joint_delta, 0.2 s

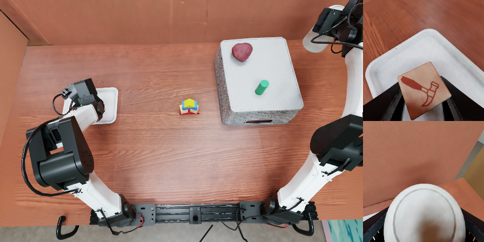R joints -18 124 126 -34 0 0, 583 -451 293, 80 -28 -53, -33 -94 0, 76. L joints 17 115 62 3 -30 -25, 427 463 45, 39 63 -67, 81 -58 -8, 41. Camera 68 37 784, 35 2 -94, -2 -100 -3

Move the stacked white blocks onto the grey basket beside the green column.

R500500500500500500496 L495473507497488490489
